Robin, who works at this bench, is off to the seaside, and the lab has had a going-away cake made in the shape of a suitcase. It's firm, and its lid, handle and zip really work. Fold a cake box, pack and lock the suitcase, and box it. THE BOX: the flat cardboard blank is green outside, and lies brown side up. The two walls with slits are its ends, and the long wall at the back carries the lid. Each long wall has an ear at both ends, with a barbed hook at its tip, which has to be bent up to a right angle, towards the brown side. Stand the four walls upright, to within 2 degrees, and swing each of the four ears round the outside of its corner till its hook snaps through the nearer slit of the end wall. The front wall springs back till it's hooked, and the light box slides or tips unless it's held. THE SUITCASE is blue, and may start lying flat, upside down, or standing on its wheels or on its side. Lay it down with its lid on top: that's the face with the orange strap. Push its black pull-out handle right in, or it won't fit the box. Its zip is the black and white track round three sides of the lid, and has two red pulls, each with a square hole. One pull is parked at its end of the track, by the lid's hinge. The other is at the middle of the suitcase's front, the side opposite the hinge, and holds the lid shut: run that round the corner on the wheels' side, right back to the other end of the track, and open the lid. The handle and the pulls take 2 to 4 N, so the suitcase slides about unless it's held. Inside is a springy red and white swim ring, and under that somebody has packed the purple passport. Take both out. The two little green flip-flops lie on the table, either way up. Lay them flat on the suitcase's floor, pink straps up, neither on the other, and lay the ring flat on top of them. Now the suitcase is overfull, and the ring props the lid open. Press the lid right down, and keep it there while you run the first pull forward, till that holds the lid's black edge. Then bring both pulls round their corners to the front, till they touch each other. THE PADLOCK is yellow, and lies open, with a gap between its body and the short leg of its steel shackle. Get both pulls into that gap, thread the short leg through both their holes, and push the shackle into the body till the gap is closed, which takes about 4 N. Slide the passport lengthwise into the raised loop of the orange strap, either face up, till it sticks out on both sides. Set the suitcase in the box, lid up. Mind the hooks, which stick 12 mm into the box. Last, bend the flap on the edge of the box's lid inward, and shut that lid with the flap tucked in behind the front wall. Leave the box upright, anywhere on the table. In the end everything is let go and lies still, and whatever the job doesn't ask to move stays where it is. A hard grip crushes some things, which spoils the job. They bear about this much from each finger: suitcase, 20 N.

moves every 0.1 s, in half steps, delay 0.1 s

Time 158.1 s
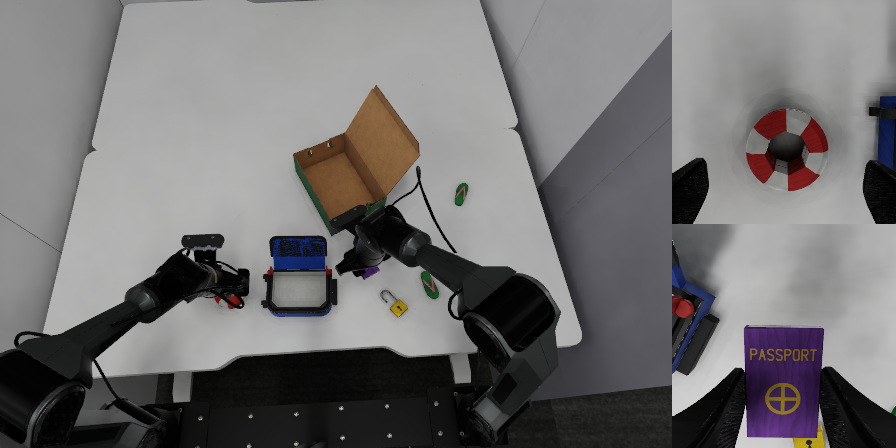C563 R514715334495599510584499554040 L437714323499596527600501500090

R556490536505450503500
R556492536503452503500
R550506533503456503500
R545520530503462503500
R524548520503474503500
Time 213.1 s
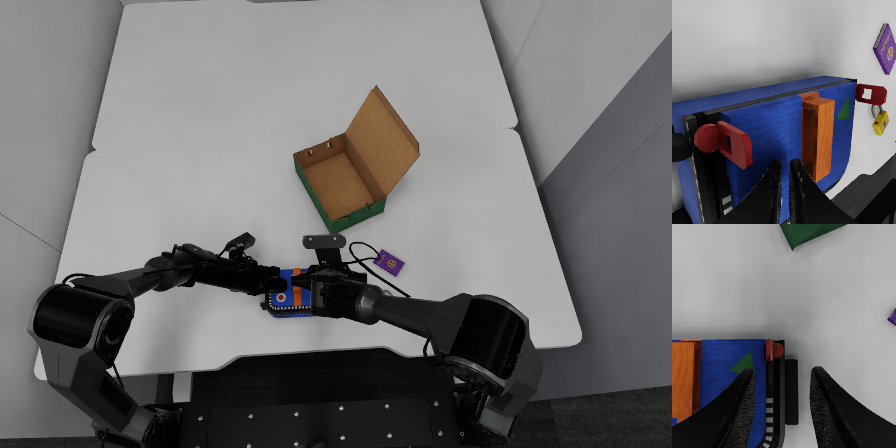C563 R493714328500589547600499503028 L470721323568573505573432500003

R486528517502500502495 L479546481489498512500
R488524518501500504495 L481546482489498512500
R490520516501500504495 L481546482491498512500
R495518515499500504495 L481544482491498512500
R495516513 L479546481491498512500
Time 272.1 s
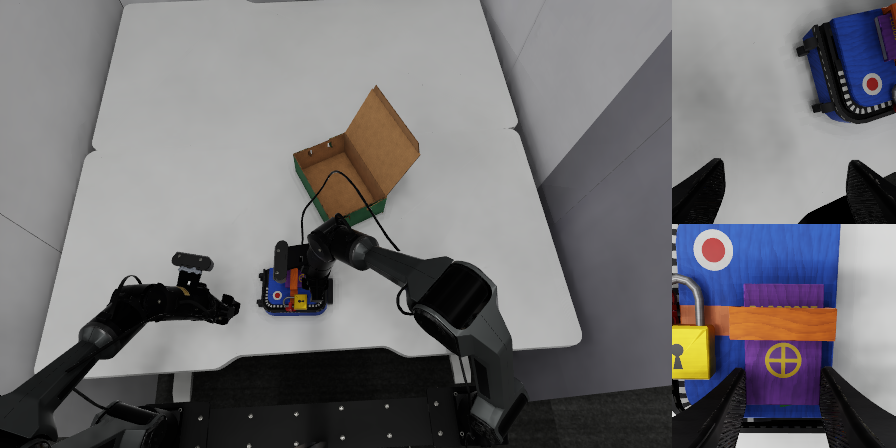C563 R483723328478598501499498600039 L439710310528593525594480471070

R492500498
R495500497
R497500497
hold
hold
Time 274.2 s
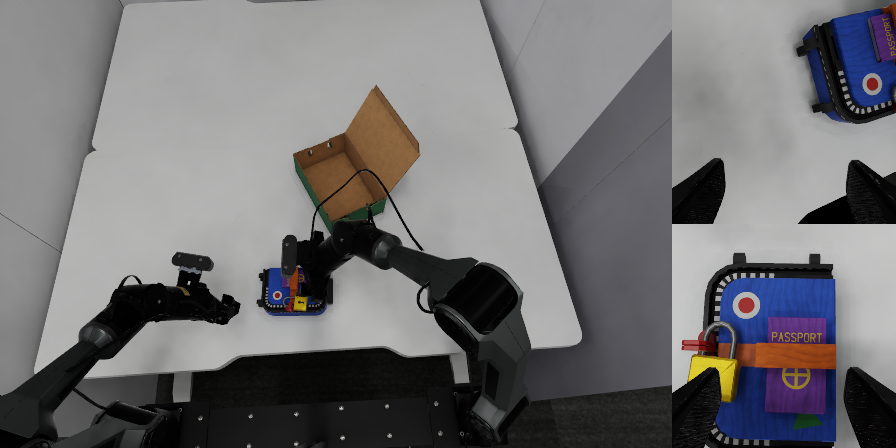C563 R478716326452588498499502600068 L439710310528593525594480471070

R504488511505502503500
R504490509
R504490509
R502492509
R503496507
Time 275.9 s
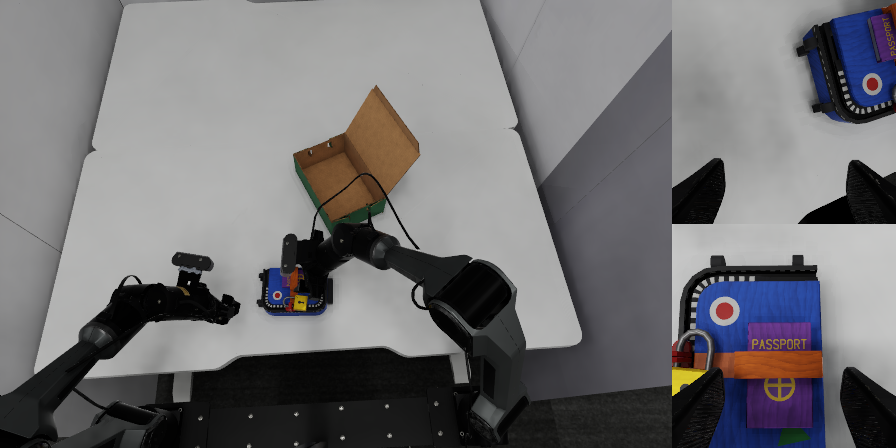C563 R477719328450587501502500600064 L439710310528593525594480471070

R482520498
R480520498
R482516496
R486512497500498500495
R490508498500498500495
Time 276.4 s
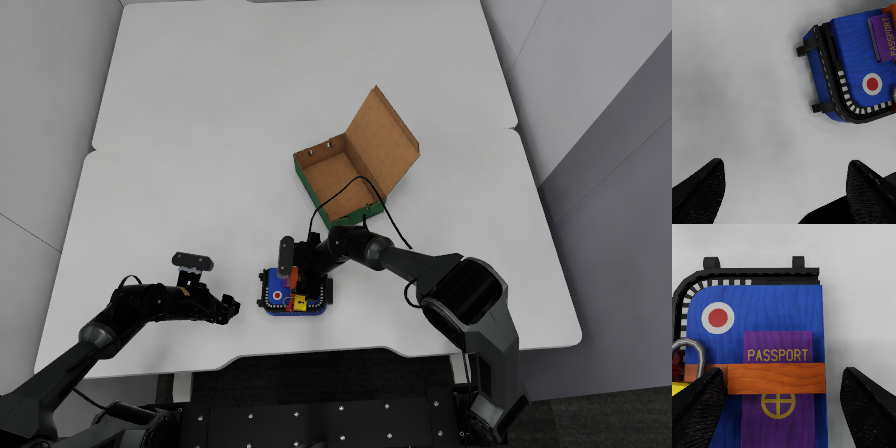C563 R475722328450587501502500600062 L439710310528593525594480471070

R490506498
R491508496
R491508496
R492506498
R496502499500498500495
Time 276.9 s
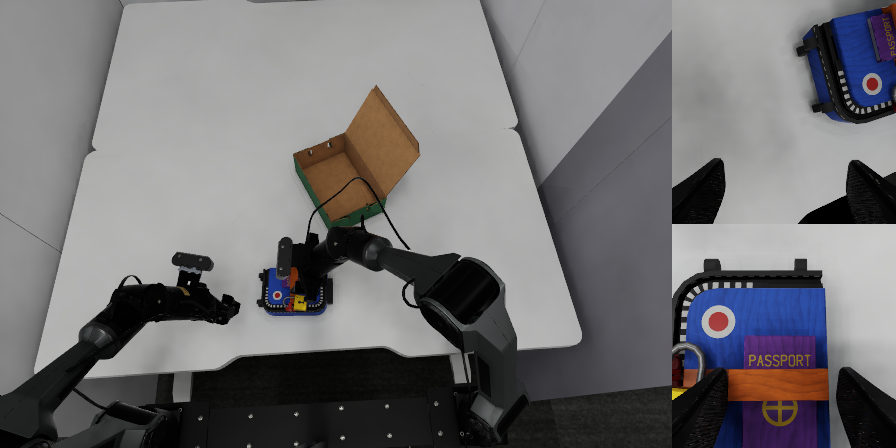C563 R474723328450587501501500600059 L439710310528593525594480471070

R498500500500500500495
R500500498500500500494
R500500500500500500494
hold
hold
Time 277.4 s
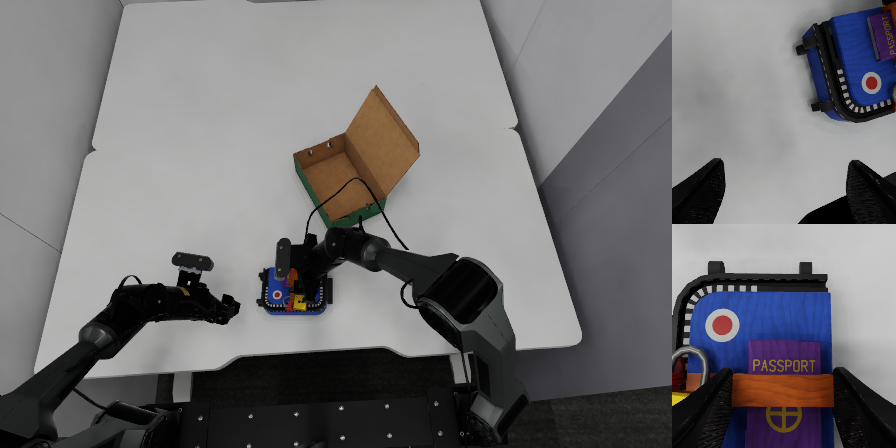C563 R473723328450587501501500600052 L439710310528593525594480471070

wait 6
R500470500
R500442500
R500414500
R498390500
R496380501
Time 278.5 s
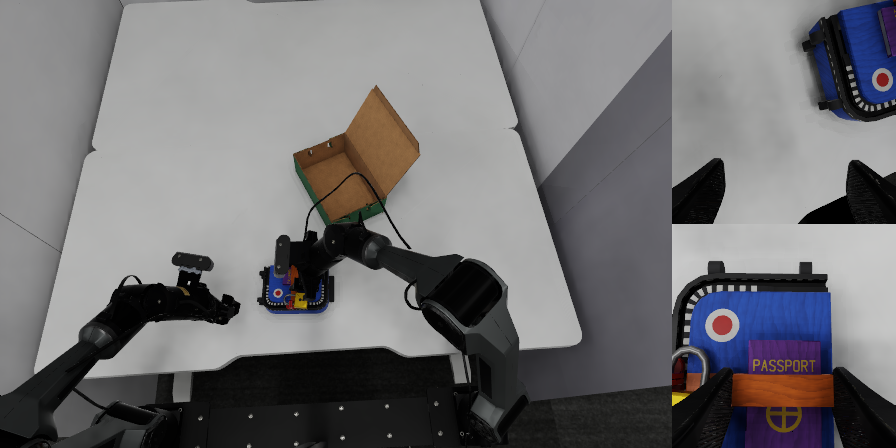C563 R474718328452588500501500600052 L439710310528593525594480471070

R498382500
R501390506501504504500
R504394511501508504500
R513406534503522505500
R520414551503536505500
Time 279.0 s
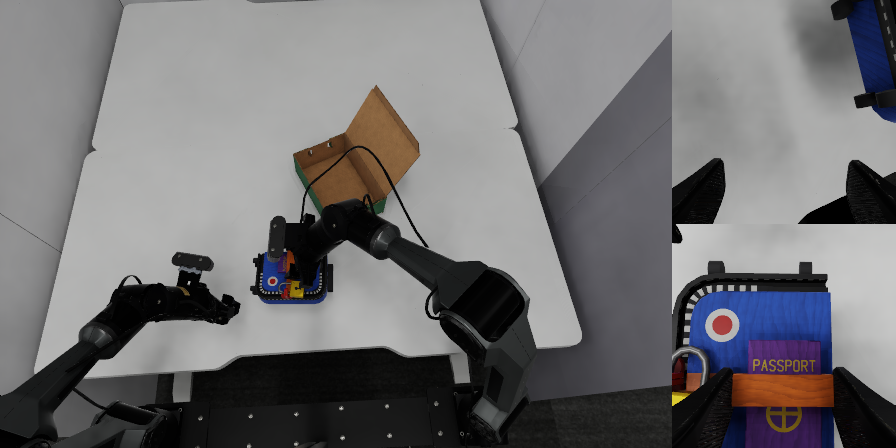C563 R474702328452587500501501600052 L439710310528593525594480471070

R527424567503546505500
R529430574503548505500
R529440574505548505500
R529448574505548505500
R529458576505548503500
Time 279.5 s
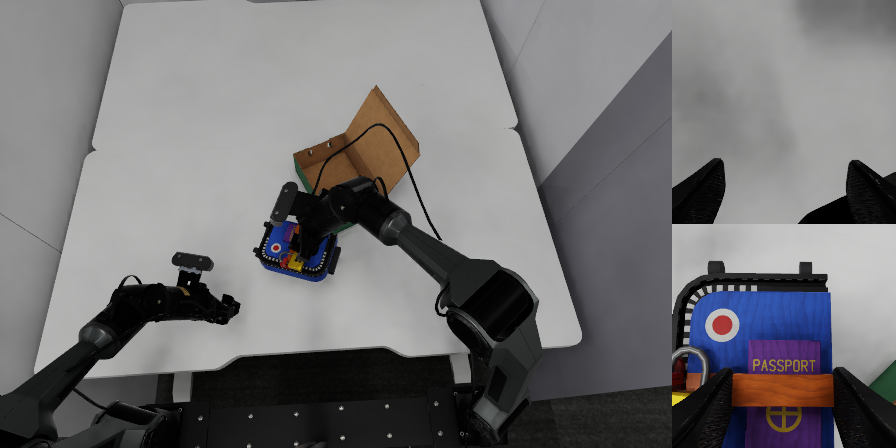C563 R479692341454588514531501595052 L439710310528593525594480471070

R528464578505550505500
R530474580505550505500
R530480580505550505500
R527482583507550506500
R525482585509550506500
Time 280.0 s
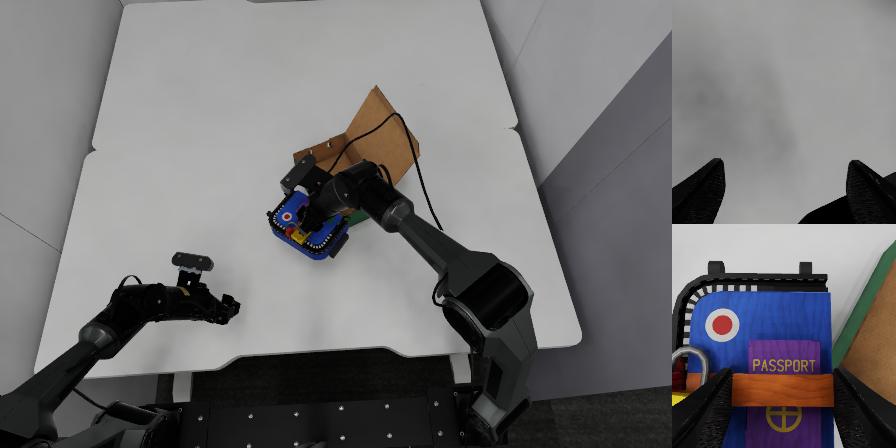C563 R484692353462589526558501582052 L439710310528593525594480471070

R523482583509546506500
R521480574511540506500
R517478563511534506500
R511474545511524506500
R508470539511520506500
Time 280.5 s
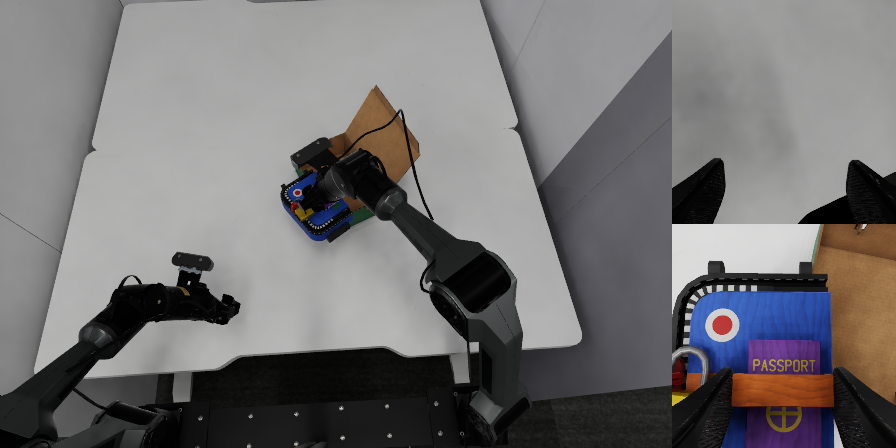C563 R489695367473589536580500560052 L439710310528593525594480471070

R506470538511516506500
R506470538511516504500
R509470537509516504500
R509470533509514504500
R510472529509514504500
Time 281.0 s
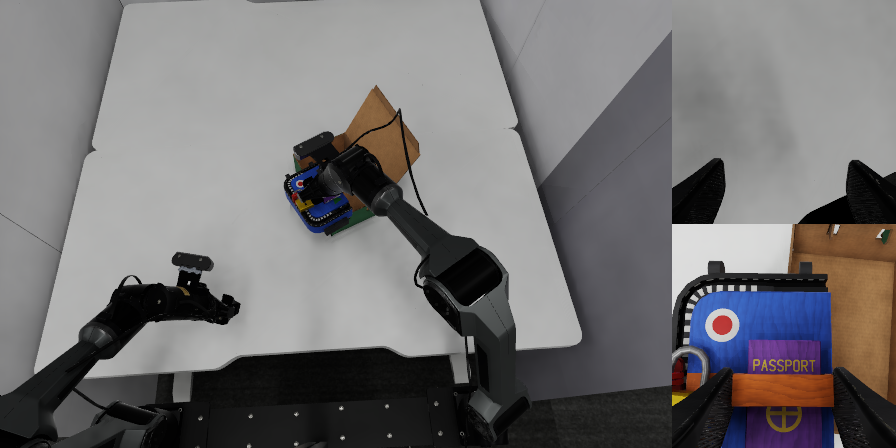C563 R490696371476589539585500553052 L439710310528593525594480471070

R510472529507514504500
R509472526507512504500
R508468520509508504500
R507468516509506504500
R503466513509504504500
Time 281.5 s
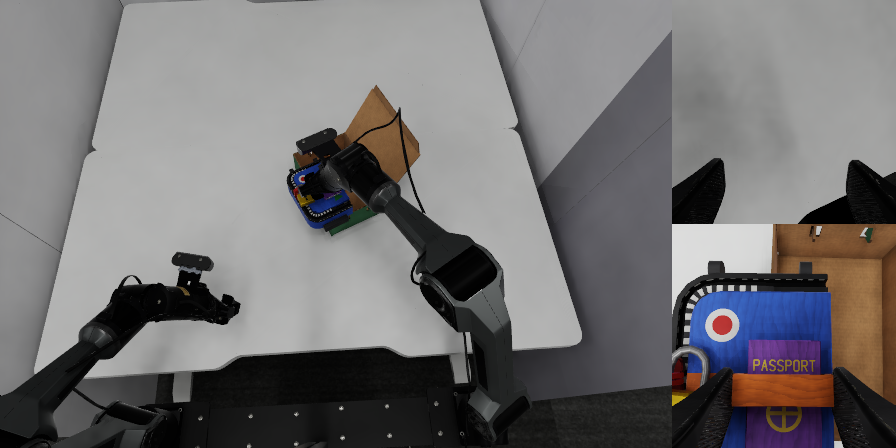C563 R491697374479589541588500547052 L439710310528593525594480471070

R503466513509502504500
R503466513509502504500
R503466513509502504500
R502468511507502504500
R500470510507502504500
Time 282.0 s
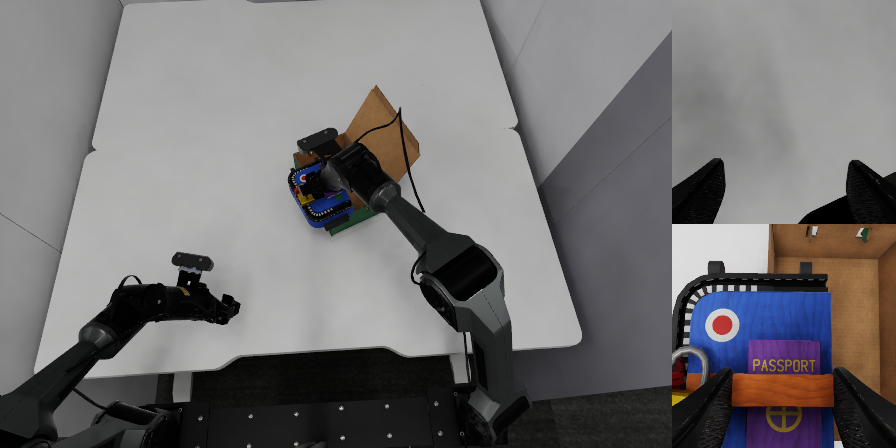C563 R492697375479589541589499546052 L439710310528593525594480471070

R498474508507502504500
R499486504
R498496502
hold
hold
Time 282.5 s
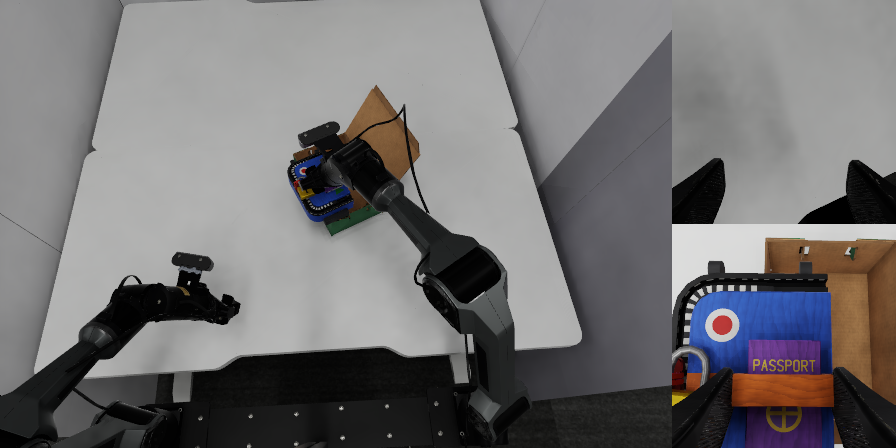C563 R492693376478587545589499545052 L439710310528593525594480471070

R498504498
hold
R500504498
R500504498
R500504498
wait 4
R512502519
R525506538
R533506554
R539512559
R537516555
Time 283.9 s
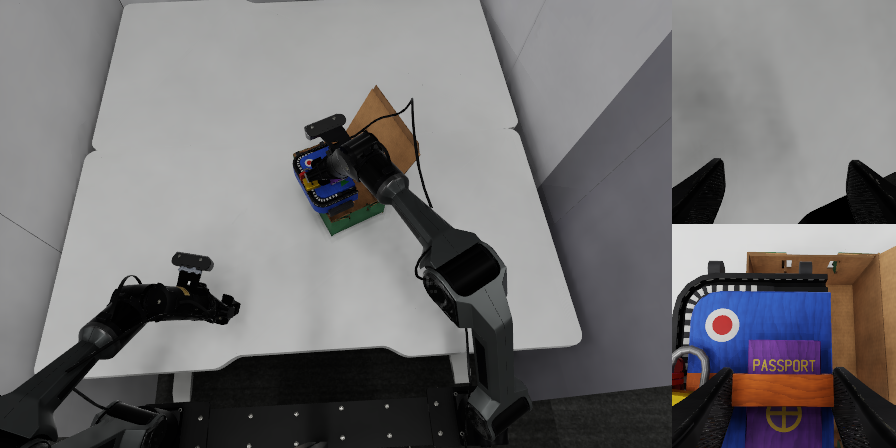C563 R495693383478586547590499544052 L439710310528593525594480471070

R536518551494498499500
R530520541494498499500
R525522536494498499500
R514526519
R505530505
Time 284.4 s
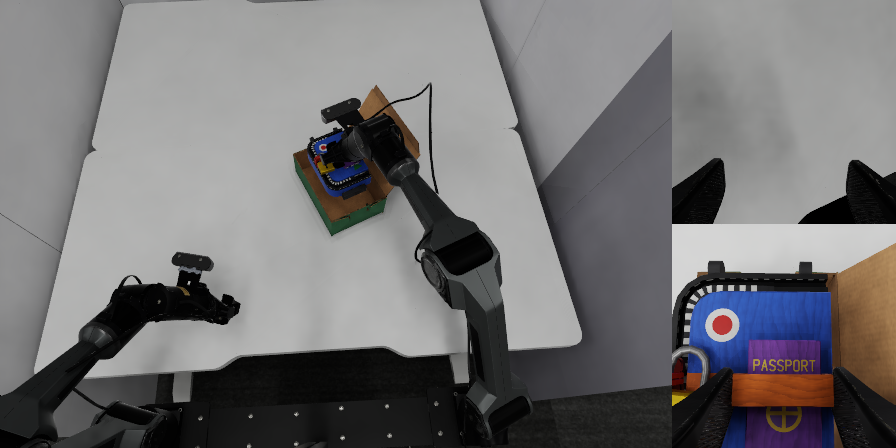C563 R502695393479586547590498544052 L439710310528593525594480471070

R498530498
R495532497
R494544499
R494554499
R494562499
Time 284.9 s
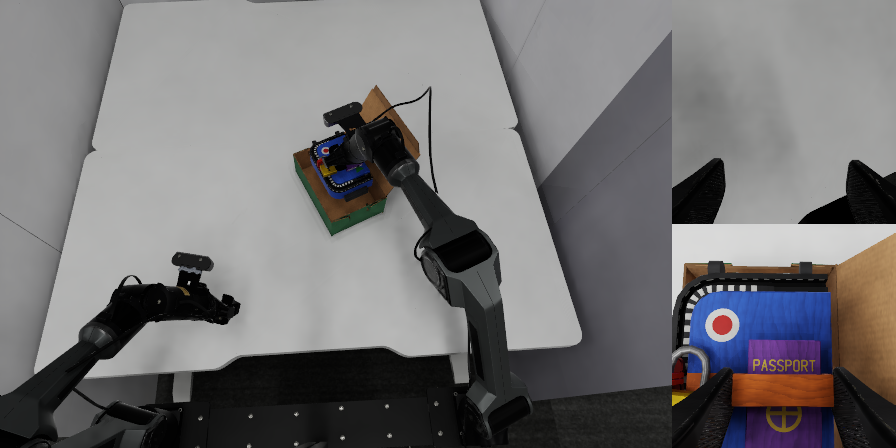C563 R503700393479586546590498544052 L439710310528593525594480471070

R496564499
R496562499
R496560501
R498560502
R498556502
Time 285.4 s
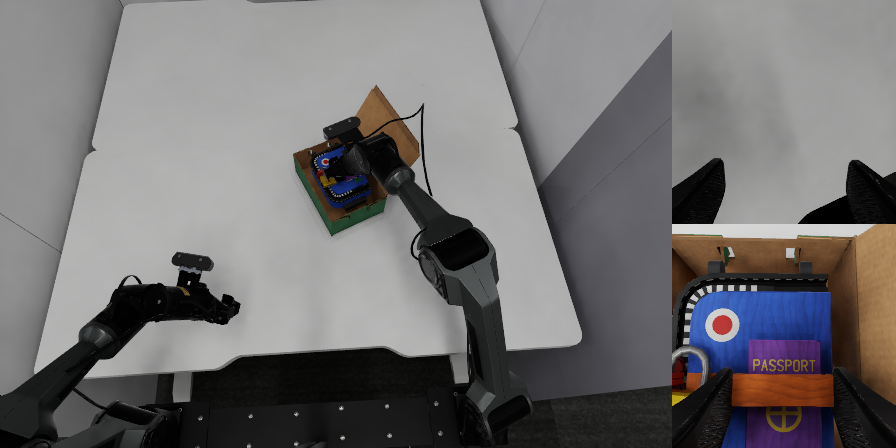C563 R503711393479587546590498545052 L439710310528593525594480471070

R498544500
R500538500
R500534500
R500532500
R500528500
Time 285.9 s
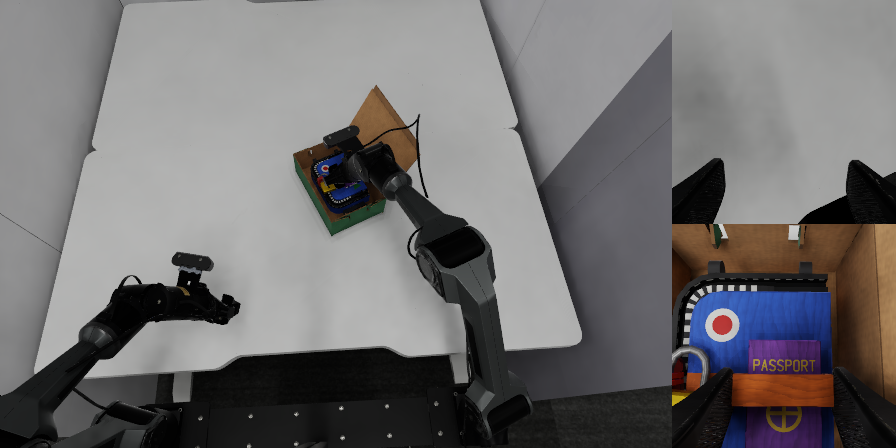C563 R503717393479586546589498545052 L439710310528593525594480471070

R500528498
R500528498
R500528498
R500530498
R502524498
